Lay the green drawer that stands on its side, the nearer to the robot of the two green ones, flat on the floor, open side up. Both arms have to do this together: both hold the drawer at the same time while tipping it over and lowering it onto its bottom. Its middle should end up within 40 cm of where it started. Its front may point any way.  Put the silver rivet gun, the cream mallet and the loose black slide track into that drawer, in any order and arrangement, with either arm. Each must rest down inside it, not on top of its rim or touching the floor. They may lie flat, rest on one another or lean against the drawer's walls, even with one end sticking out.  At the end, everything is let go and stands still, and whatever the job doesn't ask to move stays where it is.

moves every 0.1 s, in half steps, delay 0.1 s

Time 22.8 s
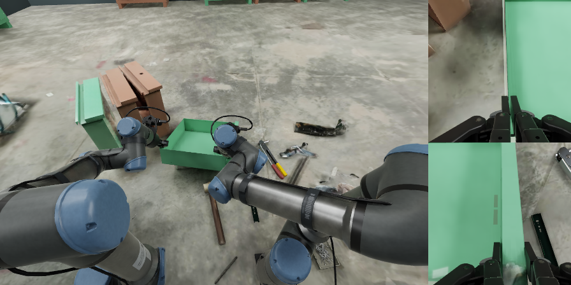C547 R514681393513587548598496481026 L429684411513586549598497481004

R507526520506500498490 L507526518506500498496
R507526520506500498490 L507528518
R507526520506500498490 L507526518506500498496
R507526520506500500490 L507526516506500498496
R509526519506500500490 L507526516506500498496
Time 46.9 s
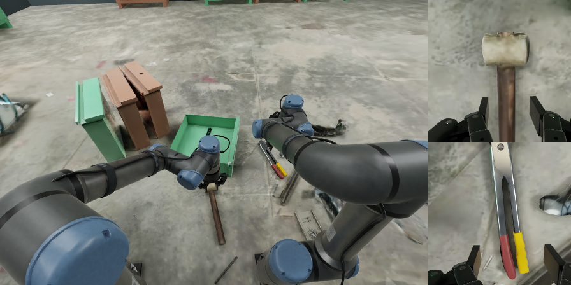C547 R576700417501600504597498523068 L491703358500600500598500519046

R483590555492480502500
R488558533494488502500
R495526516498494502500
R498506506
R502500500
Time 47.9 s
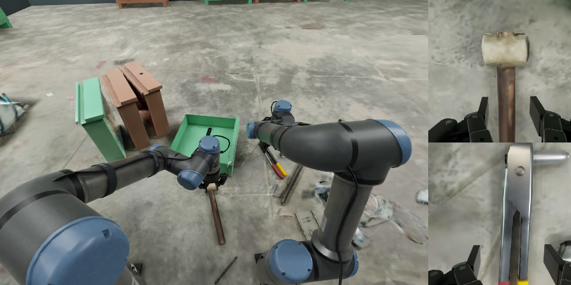C547 R574713424500600500595500532068 L491705358500600500598500519058

R508518496 L502532496
R508518496500506500500 L502532496
R508516496500504500500 L502532494500502500500
R508516496500506500500 L502530496
R506516496 L502528496
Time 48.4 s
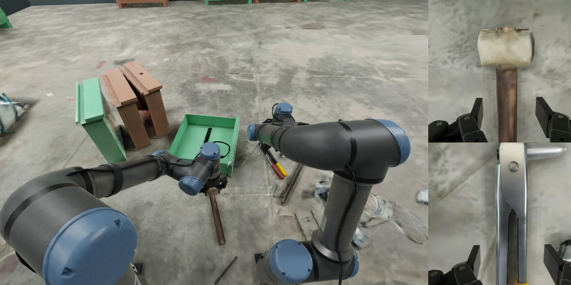C547 R576716424500600500596500528068 L492712357500600500598500518058

R506514496498504500500 L500524498
R504514498 L500520498
R502516500 L500518500
R500516500 L500518500
R500516500 L500516500
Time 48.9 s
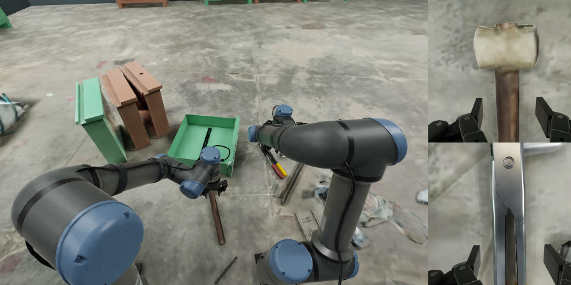C547 R576719423500600500596500527068 L492717357500600500598500518058

R500516498 L500516500
R500514500 L500514500
R500512498 L500512500
R500512500 L500510500
R500510500 L500510500
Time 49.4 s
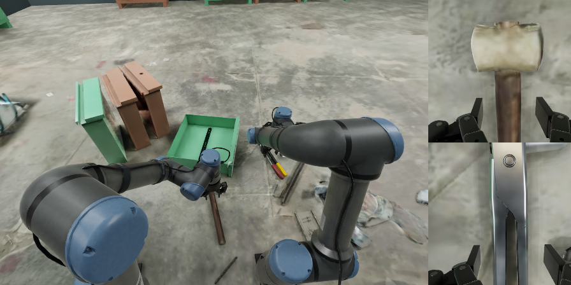C547 R576722423500600500596500527068 L492720357500600500598500518058

R500510500 L500510500
R500508500 L500508500
R500510498 L500506500
R500508498 L500506500
R500508498 L500506500
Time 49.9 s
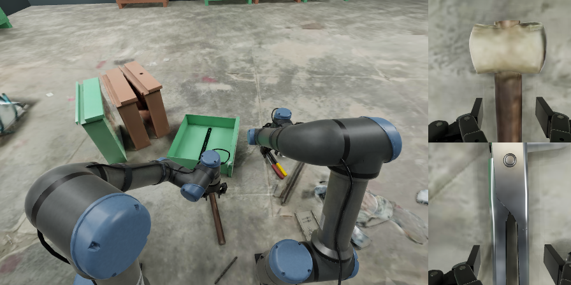C547 R576724423500600500596501527068 L492722357500600500598500518058

R500506500 L500506500
R500508500 L500504500
R500506500 L500506500
R500508500 L500506500
R500506500 L500506500
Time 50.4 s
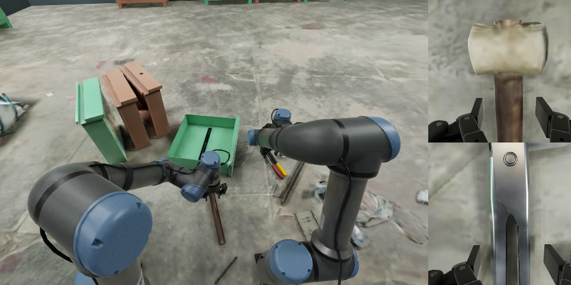C547 R576724423500600500596501527068 L492723357500600500598500518058

R500508498 L500504500
R500506498 L500506500
R500508498 L500506500
R500506500 L500504500
R500504500
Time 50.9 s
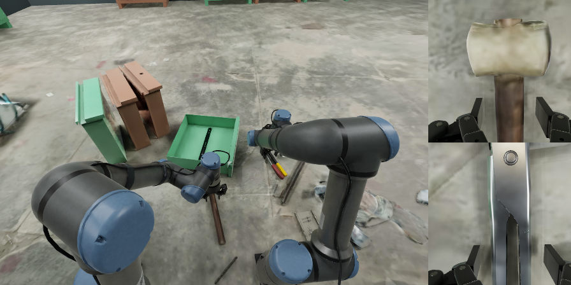C547 R576726423500600500596501527068 L492724357500600500598500518058

hold
hold
hold
R500500500500500500460 L500500500500502500460
R500500500500500500460 L500498500500502500460
R500496500500500500460 L500496500500500500460
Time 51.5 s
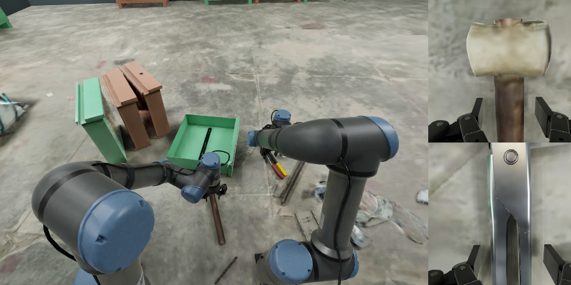C547 R576726423500600499596501527052 L492724357500600500599500517041

R500494500500500500460 L500494500500500500460
R500494500500500500460 L502494500500500500471
R500496502502500500460 L502496502500500500471
R500496502502500500460 L502496504500500500471
R500496502 L502496504
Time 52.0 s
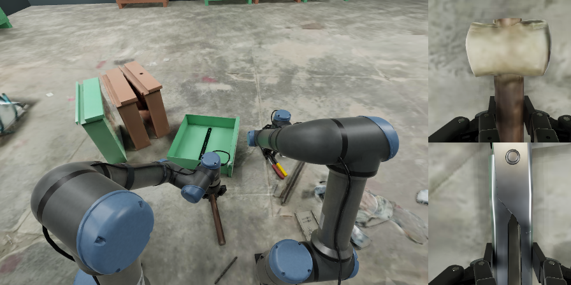C547 R576726423500600499596501527042 L492724356500600499598500517029

R500496502 L500498502
R500496502 L500498502
R500496502
R500496502
R500496502
R500496502
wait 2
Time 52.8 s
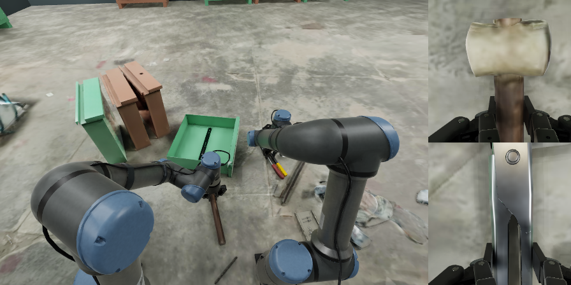C547 R576725423500600500596501527042 L492724356500600499599500517029

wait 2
L502480504
L505432510
L507370512
L504330506
L496328494
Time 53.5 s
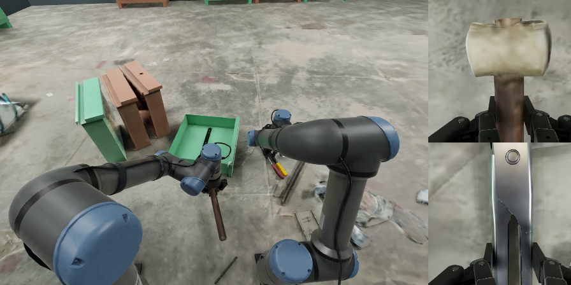C547 R576725423500600500596501527042 L493705358500600499599500517029

L495374490
L496440494
L500486498
hold
hold
